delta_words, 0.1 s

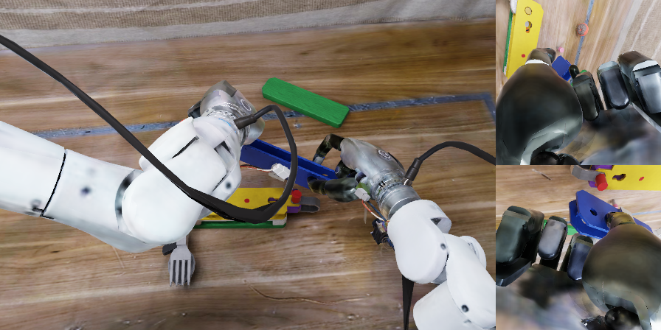R 107 737 501, -60 74 30, -37 8 -93, 19, tips -8 -144 243, -8 -172 243, 5 -144 145, 30 -140 147, 46 -147 132. L -43 662 492, -43 86 26, 31 -13 94, 30, tips -47 145 234, -45 184 232, -22 150 141, 1 149 140, 15 160 128. Camera 881, 0 82 57, 100 0 0

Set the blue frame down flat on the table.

R left 29 up 7 near 6 tipaway 1 ccw 1 tipleft 1 close 19i500500500l500500500 L left 1 down 2 near 1 tipaway 0 open 2t500500500i500500500
